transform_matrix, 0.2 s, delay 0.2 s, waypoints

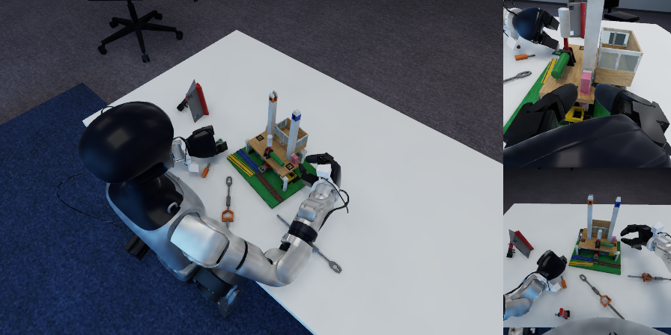R 372 -124 101, 8 96 -26, 100 -6 8, 18, tips -12 71 128, -12 97 125, -49 43 59. L 298 172 20, 67 35 -65, 54 -83 12, 9, tips 5 74 124, 6 90 130, 46 40 57. Camera -106 -358 794, 43 39 -81, 67 -74 0
right matrix: -0.061 0.995 0.076 0.372 0.266 -0.057 0.962 -0.124 0.962 0.079 -0.262 0.101; gripper: 0.018; thumb: -0.012 0.071 0.128; index: -0.012 0.097 0.125; middle: -0.049 0.043 0.059
left matrix: 0.500 0.545 0.674 0.298 0.432 -0.831 0.351 0.172 0.751 0.116 -0.650 0.020; gripper: 0.009; thumb: 0.005 0.074 0.124; index: 0.006 0.090 0.130; middle: 0.046 0.040 0.057

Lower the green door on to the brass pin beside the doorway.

right matrix: -0.053 0.995 0.079 0.372 0.268 -0.062 0.961 -0.124 0.962 0.073 -0.263 0.101; gripper: 0.024; thumb: -0.012 0.072 0.128; index: -0.012 0.096 0.125
left matrix: 0.501 0.548 0.670 0.298 0.435 -0.829 0.352 0.172 0.748 0.115 -0.653 0.030; gripper: 0.000
